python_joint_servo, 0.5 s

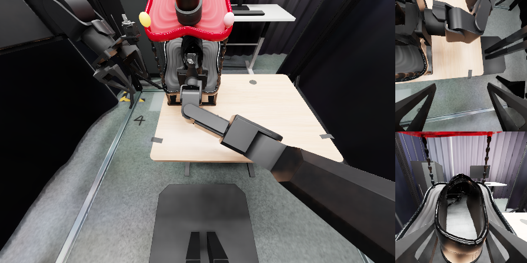R joints -42 -3 63 -78 -17 -65 17, 690 43 186, 100 -4 8, -3 -100 -2, 71. L joints 95 -51 -99 81 104 -65 -68, 533 214 232, -17 -47 -86, -99 9 15, 99. Torso joints 140. Base. Camera 218 27 449, 51 0 -86, -1 -100 0
right.servo_j([-0.740, -0.059, 1.107, -1.361, -0.301, -1.129, 0.300])
right.gripper.move(0.071)
left.servo_j([1.660, -0.882, -1.730, 1.411, 1.821, -1.134, -1.194])
left.gripper.move(0.099)
torso.move(0.140)
base.move(0.000, 0.000, 0.000)

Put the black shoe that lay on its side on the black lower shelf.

right.servo_j([-0.752, -0.054, 1.123, -1.350, -0.304, -1.133, 0.305])
right.gripper.move(0.031)
left.gripper.move(0.100)
